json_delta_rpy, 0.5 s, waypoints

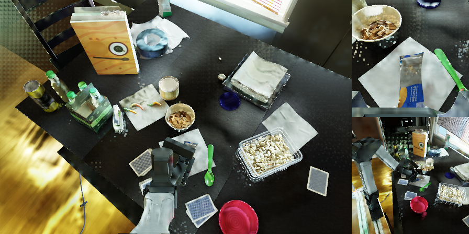R 369 76 33, 73 -10 -67, -13 -99 0, 45. Camera 148 1 805, 46 17 -87, 31 -95 -1

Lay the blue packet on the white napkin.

{"arm": {"position": {"x": 2.2, "y": -2.1, "z": -11.8}, "rotation": {"roll": 0.2, "pitch": -0.4, "yaw": -1.5}, "grip": 0.54}}
